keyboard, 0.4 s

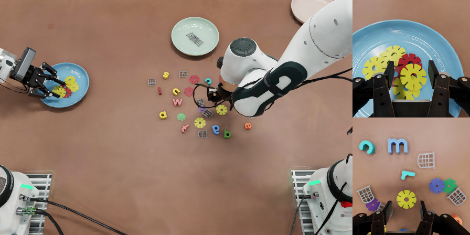R 180 1046 529, -1 100 0, 97 1 -25, 55. L -438 1052 599, 77 61 -16, -20 0 -98, 53. Camera 1083, 0 91 42, 100 0 0

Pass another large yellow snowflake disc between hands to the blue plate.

R> a1 f13 x1 L> r1 s1
